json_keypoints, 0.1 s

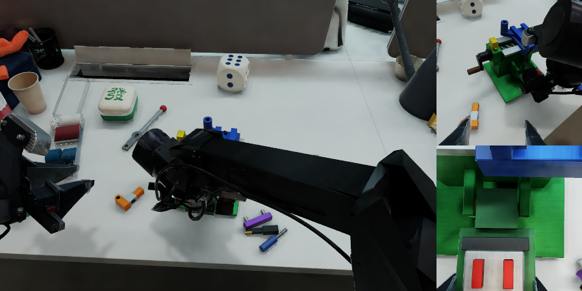R 330 21 69, 45 -3 -89, -8 -100 0, 56. L 252 191 223, 71 -55 -43, -58 -81 8, 43. Camera -32 -36 616, 68 5 -73, 7 -100 0
{"right": {"points": [276.7, 25.3, 176.6, 333.0, 59.1, 69.3, 327.1, -16.7, 69.2]}, "left": {"points": [166.0, 257.6, 274.9, 233.6, 166.0, 225.7, 269.9, 216.8, 221.0]}}

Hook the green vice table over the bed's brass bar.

{"right": {"points": [268.3, 27.1, 165.3, 331.8, 38.8, 62.7, 328.7, 4.1, 62.7]}, "left": {"points": [166.0, 257.5, 275.0, 233.5, 166.0, 225.6, 269.8, 216.6, 220.9]}}
